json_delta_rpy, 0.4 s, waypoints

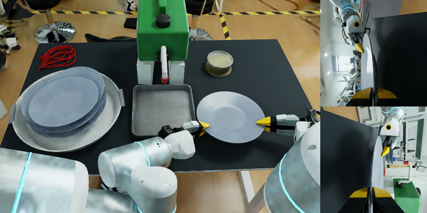R 604 -337 67, 24 93 -27, 15 24 96, 3. L 592 -144 69, 46 -84 -28, -19 21 -96, 3. Camera 57 38 845, 63 -2 -78, -2 -100 1

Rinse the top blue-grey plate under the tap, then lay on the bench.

{"right": {"position": {"x": -3.5, "y": -19.9, "z": -9.5}, "rotation": {"roll": 0.1, "pitch": 1.3, "yaw": 0.1}, "grip": 0.00}, "left": {"position": {"x": 0.1, "y": -21.0, "z": -11.9}, "rotation": {"roll": 0.5, "pitch": 0.9, "yaw": 0.0}, "grip": 0.00}}
